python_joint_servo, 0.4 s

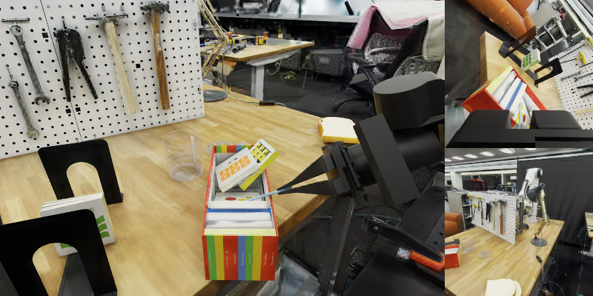R joints 34 102 19 62 -15 -57, 319 222 112, 61 72 -35, 65 -20 73, 2. Camera 117 524 383, 66 -58 -48, -67 -74 -3
arm.servo_j([0.587, 1.784, 0.338, 1.078, -0.263, -0.993])
arm.gripper.move(0.002)

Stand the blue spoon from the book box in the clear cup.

arm.servo_j([0.536, 1.570, 0.276, 1.132, -0.320, -0.969])
arm.gripper.move(0.000)
